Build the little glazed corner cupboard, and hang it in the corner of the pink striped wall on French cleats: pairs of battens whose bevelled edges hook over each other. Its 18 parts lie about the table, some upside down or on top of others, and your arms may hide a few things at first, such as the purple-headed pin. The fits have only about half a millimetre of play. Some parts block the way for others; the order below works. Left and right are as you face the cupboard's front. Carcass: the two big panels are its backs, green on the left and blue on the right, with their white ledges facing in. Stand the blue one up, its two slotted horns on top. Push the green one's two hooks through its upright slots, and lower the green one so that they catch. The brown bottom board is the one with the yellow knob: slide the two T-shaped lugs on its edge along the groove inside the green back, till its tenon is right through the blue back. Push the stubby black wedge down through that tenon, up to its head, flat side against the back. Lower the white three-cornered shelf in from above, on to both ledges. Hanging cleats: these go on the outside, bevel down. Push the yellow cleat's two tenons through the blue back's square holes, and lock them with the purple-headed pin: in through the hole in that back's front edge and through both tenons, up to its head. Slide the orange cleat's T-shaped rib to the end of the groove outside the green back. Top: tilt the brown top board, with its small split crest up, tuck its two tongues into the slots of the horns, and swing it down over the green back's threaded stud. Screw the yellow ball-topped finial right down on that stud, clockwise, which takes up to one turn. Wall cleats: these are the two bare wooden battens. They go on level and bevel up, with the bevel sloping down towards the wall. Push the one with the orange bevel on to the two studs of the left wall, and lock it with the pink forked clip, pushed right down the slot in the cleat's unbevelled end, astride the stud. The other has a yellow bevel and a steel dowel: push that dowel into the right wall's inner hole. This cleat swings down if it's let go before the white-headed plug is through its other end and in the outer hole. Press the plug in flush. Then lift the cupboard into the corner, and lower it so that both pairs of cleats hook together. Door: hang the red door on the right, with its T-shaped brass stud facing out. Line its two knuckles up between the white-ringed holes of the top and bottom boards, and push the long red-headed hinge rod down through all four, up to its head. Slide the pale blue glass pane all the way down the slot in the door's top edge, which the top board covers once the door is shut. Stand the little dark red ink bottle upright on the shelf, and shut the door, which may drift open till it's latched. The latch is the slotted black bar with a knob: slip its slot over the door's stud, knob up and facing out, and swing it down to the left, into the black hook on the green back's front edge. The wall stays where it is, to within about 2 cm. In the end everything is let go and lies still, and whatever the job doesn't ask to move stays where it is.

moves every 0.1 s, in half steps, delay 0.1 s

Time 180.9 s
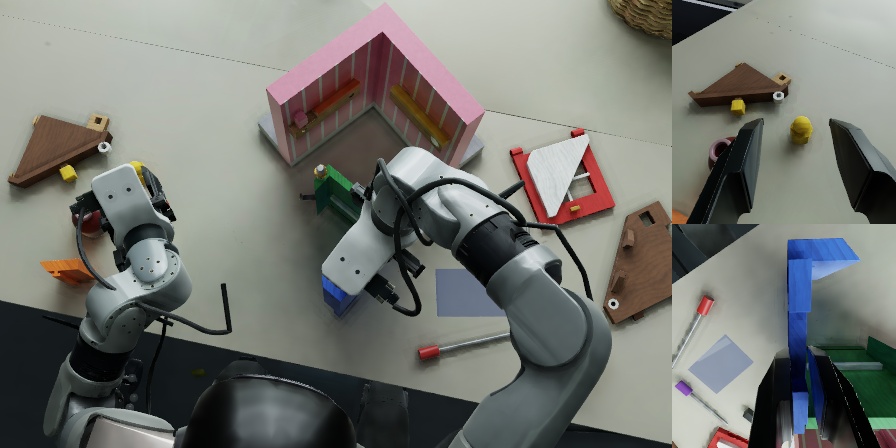C575 R510703293484597481423500564010e545644266 L432711322460549577590505543044e428703252

L443528507464488477500
L444530509462490475500
L443532507464492477500
L448530508467496478500
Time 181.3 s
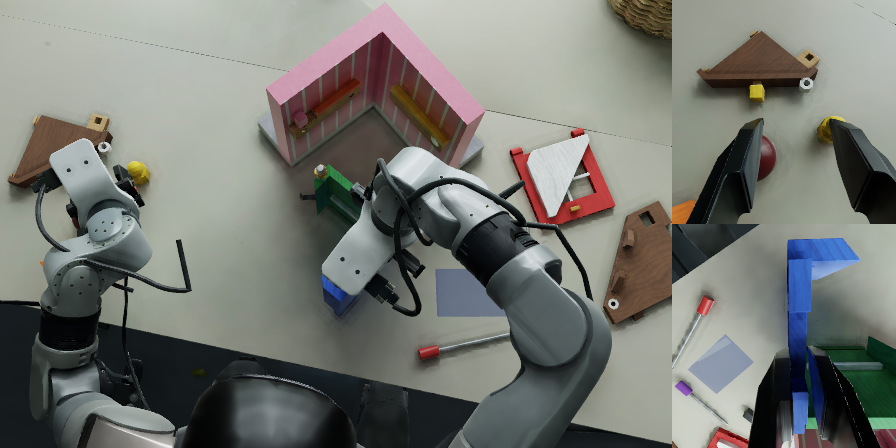C575 R510703293484597481423500564010e545644266 L422716324463570562587503548044e425698257

L458526506474498481500
L466520506481500483500
L474516505485500488500
L477510506488500491500e503486520
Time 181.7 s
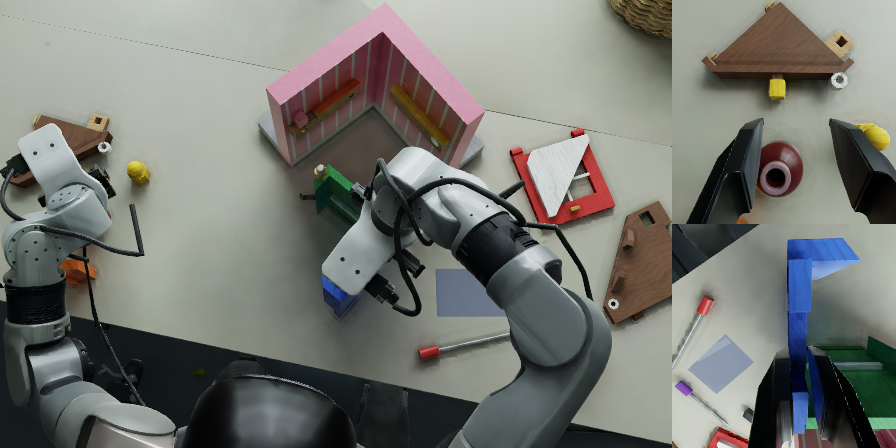C575 R510703293484597481423500564010e545644266 L415720324470581551587502549044e422693261

L481506507491500493500e507490521
L480508503494500494500
L475506502492500496500
L479502505495500498500
